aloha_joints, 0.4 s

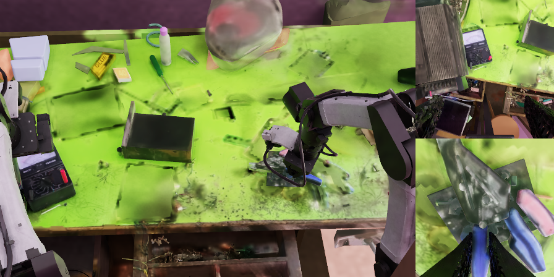R joints 15 107 65 -42 -6 -36, 326 -205 22, 7 12 -99, 78 -63 -2, 20. L joints 13 77 98 -83 7 10, 279 356 314, 47 -1 -88, 2 -100 2, 94. Camera -331 129 1040, 61 -11 -78, -18 -98 0
[0.230, 1.350, 1.705, -1.447, 0.125, 0.176, 1.00, 0.260, 1.863, 1.126, -0.729, -0.101, -0.631, 0.21]

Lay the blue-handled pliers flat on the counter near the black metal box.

[0.230, 1.350, 1.705, -1.447, 0.125, 0.176, 1.00, 0.234, 1.823, 1.291, -0.939, -0.159, -0.993, 0.08]
